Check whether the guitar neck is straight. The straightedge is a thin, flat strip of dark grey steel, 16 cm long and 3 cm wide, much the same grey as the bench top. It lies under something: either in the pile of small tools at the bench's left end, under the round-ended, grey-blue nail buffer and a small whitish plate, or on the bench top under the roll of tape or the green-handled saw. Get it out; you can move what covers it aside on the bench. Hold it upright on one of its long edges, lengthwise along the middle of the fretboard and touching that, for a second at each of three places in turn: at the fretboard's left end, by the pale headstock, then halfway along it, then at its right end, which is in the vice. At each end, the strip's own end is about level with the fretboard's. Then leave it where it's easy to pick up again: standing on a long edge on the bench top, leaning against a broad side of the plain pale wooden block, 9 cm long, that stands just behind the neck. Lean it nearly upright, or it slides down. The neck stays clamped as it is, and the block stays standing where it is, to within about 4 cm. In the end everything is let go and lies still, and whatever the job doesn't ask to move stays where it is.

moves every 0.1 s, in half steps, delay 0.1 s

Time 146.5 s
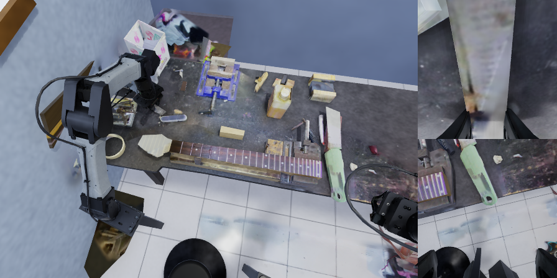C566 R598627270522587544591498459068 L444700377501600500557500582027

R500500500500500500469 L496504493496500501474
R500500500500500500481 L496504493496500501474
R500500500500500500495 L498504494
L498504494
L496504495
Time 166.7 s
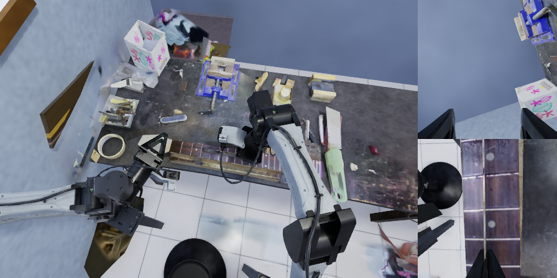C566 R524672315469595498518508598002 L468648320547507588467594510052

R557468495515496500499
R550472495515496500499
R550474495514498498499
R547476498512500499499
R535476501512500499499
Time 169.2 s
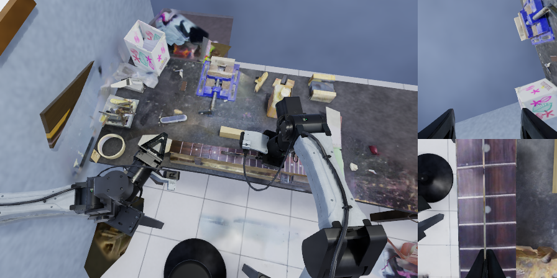C566 R538672313470595504517501599002 L468648320547507588467594510052

R496510501
R496510501
R496510501
R496510501
R498510501
R498510501
R498510501
R498510501
R498510501
R498510501
R498510501
R498510501
R498510501
R498510501
R498510501
R498510501
R498510501
R498510501
R504486499
R512460497
R540460495
R563464504507498502499
R576472498507496502499
R577472494507494502499
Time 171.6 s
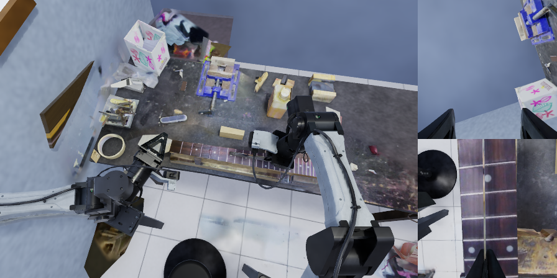C566 R546671311471596502520504598002 L468648320547507588467594510052

R574472490509492502499
R572472491509492502499
R574472488509492502499
R574474488508492500499
R570474491508492500499
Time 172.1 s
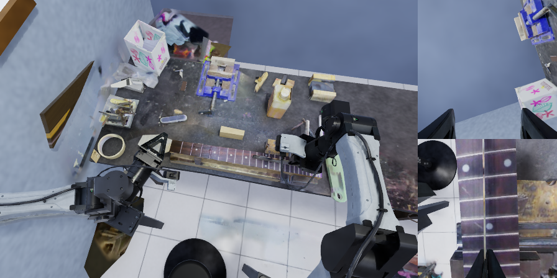C566 R564671308471596501520505598002 L468648320547507588467594510052

R545472498509492502499
R536480505509492502499
R530488504507492502499
R532492502507494502499
R530490502507496502499
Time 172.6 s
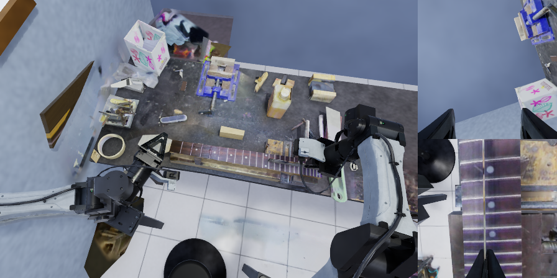C566 R575670305471596502519503598002 L468648320547507588467594510052

R518488505504496501499
R504494507504496501499
R498498509505496503499
R496496507505496503499
R493494504
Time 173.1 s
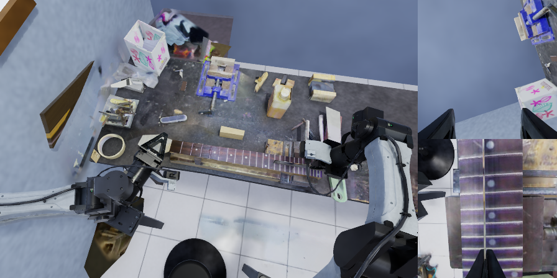C566 R579671305472596503518502598002 L468648320547507588467594510052

R492494502
R493494504
R493492504
R493494504
R495494504
R495494505
R495494505
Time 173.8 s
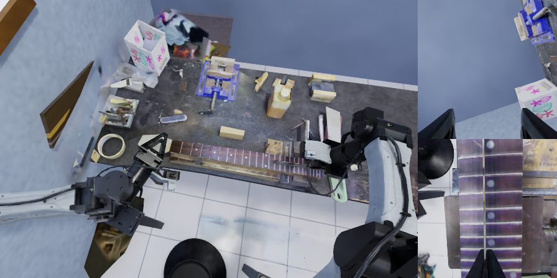C566 R579671305471596503517502599002 L468648320547507588467594510052

R497494505
R497494505
R499500504
R499506502
R501514502
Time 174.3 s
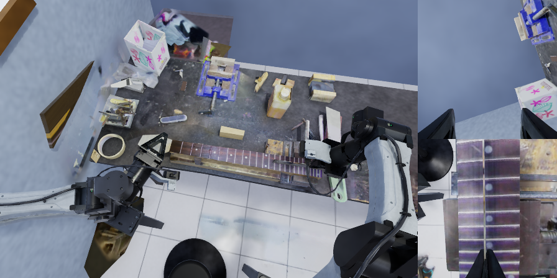C566 R578671306470595504517501599002 L468648320547507588467594510052

R499518498
R498518492
R495516489
R495514489
R495514489
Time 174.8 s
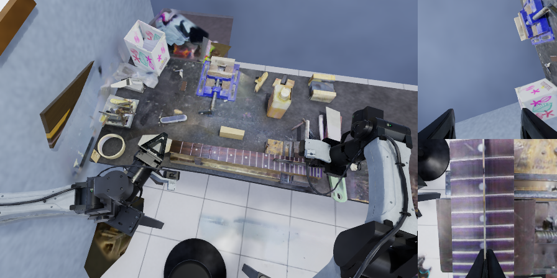C566 R579672307471595505517499599002 L468648320547507588467594510052

R495514489
R495514489
R495512489
R495512489
R497512488494500502499
R497512488494500502499
R497512488494500502499
R495512489494500502499
R497512488494500502499
R497512488494500502499
R497512488494500502499
R497512490494500502499
R497512488494500502499
R495512489494500502499
R495512491
R498512492
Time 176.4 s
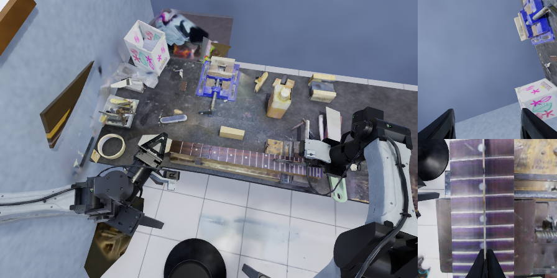C566 R579672307471595506516499599002 L468648320547507588467594510052

R498512492
R492488500
R488464508496502501499
R472464535502502499499
R461466569515504496499
R445474579515504496499
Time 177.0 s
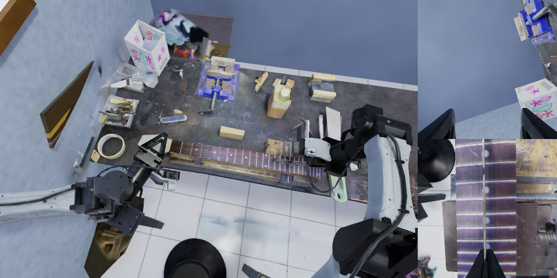C566 R576670309470595503516502599002 L468648320547507588467594510052

R442478582514508498499
R444480586516510498499
R446478583516510500499
R442478582516510500499
R440482583516510500499
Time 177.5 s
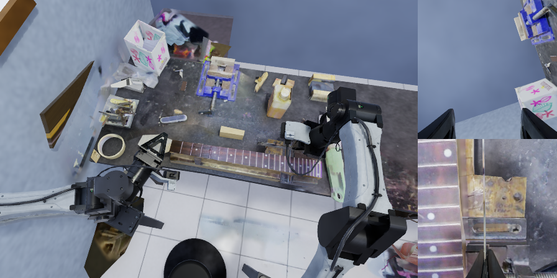C566 R565670323471595510517495598002 L468648320547507588467594510052

R439484581516510500499
R437494575514510498499
R436502569514510498499
R436510563512508499499
R438518554512508497499
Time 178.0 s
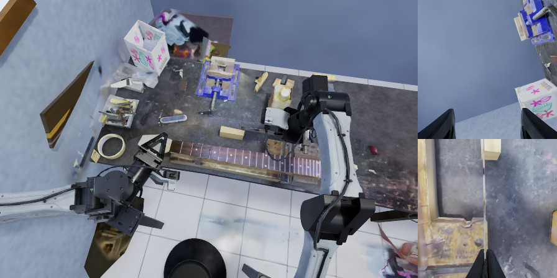C566 R553674336471594516519490598002 L468648320547507588467594510052

R445520548512508497499
R454518537507508496499
R461522523501508498499
R476518519501508498499
R479506520503508497499
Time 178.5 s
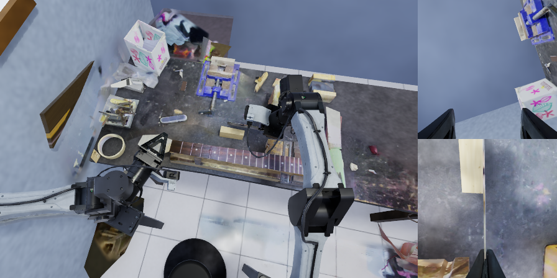C566 R543680343471594520520486597002 L468648320547507588467594510052

R480502518503506497499
R478506518505504496499
R479498522507504496499
R480492518507504496499
R482496517505504496499
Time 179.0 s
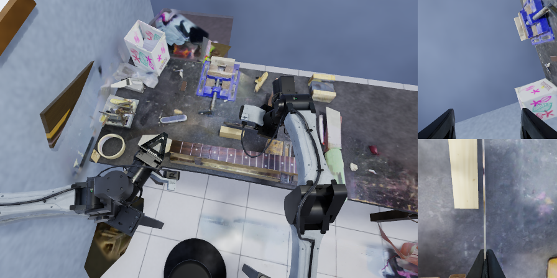C566 R540684345471594520521486597002 L468648320547507588467594510052

R482496519507504496499
R482496519508504498499
R486488518508504498499
R491488511503504497499
R492490508
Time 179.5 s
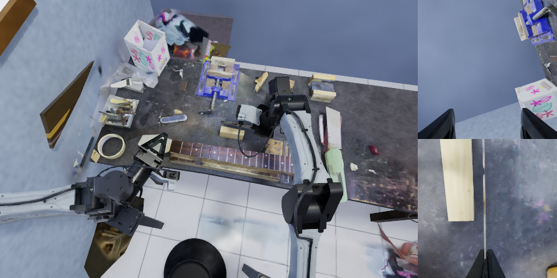C566 R538686346472594521521485597002 L468648320547507588467594510052

R492486510505504496499
R493480512508504498499
R492478510508504498499
R492478508506502498499
R496480507
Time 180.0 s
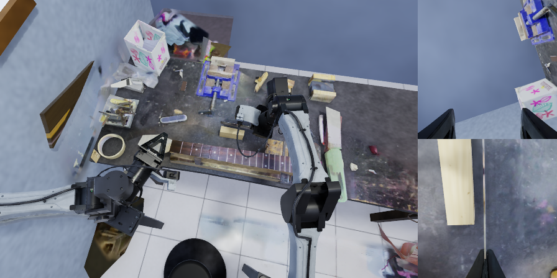C566 R538687346473594521522485596002 L468648320547507588467594510052

R500480508
R501488504
R502490501
R502492501
R500494500
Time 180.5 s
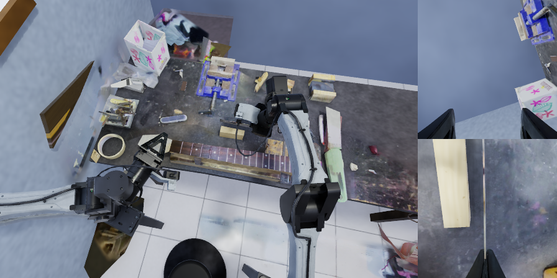C566 R537685347473594523522483596002 L468648320547507588467594510052

R502494499
R502496499
R502496499
R500496500
R500496500
R500496500
R500496500
R500496500
R500496500
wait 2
R498518499500498500499
R493534498500494500499
R491544490498494499499
R492544486496494499499
R492536486
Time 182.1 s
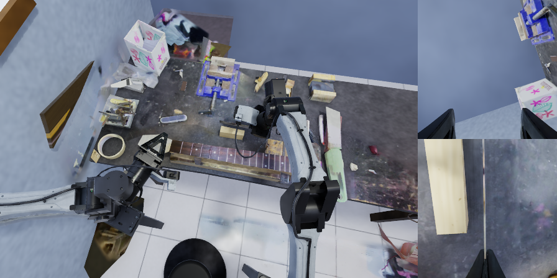C566 R537690348473594523522483596002 L468648320547507588467594510052

R493526489
R493520489
R491514490
R491514490
R491514490
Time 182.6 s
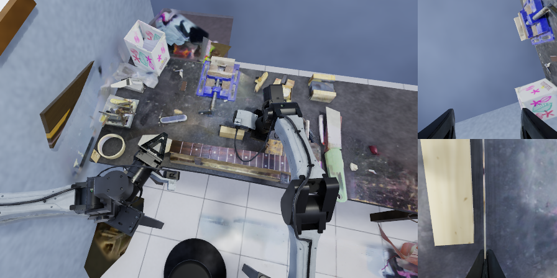C566 R537695347473594522522483596002 L468648320547507588467594510052

R491518488
R491518488
R491514490
R491508490
R491508490
